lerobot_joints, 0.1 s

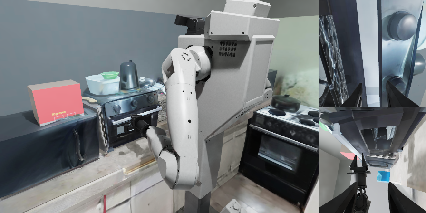R joints 18 -59 55 118 -112 12 36, 239 -60 138, 63 77 9, 6 7 -100, 41. L joints -44 30 -9 -128 109 -25 23, 363 243 241, 99 1 17, -17 -1 99, 31. Camera -585 805 708, 72 -60 -34, -64 -77 0
{"right_j1.pos": 17.7, "right_j2.pos": -58.6, "right_j3.pos": 54.7, "right_j4.pos": 118.1, "right_j5.pos": -111.7, "right_j6.pos": 12.0, "right_j7.pos": 36.1, "right_grip.pos": 45, "left_j1.pos": -44.0, "left_j2.pos": 30.0, "left_j3.pos": -9.1, "left_j4.pos": -128.2, "left_j5.pos": 109.3, "left_j6.pos": -24.6, "left_j7.pos": 22.5, "left_grip.pos": 35}

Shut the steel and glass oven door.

{"right_j1.pos": 17.5, "right_j2.pos": -58.7, "right_j3.pos": 54.5, "right_j4.pos": 117.9, "right_j5.pos": -112.1, "right_j6.pos": 11.3, "right_j7.pos": 36.7, "right_grip.pos": 47, "left_j1.pos": -44.0, "left_j2.pos": 29.9, "left_j3.pos": -9.4, "left_j4.pos": -128.1, "left_j5.pos": 109.9, "left_j6.pos": -24.4, "left_j7.pos": 22.8, "left_grip.pos": 35}
